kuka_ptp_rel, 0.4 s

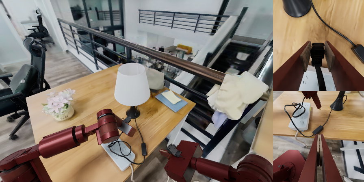R joints 143 -87 -98 -113 35 94 -24, 525 -119 125, 50 55 -67, 74 -67 0, 0. L joints -3 96 -16 -68 -43 76 -35, 676 53 69, 37 -22 -90, -56 -83 -3, 22. Base. Camera 311 0 647, 78 0 -63, 1 -100 1

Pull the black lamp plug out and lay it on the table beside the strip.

L: PTP_REL {A1 8.84, A2 0.68, A3 1.76, A4 2.73, A5 20.75, A6 -22.49, A7 -7.09}
L: GRIP(0.0)
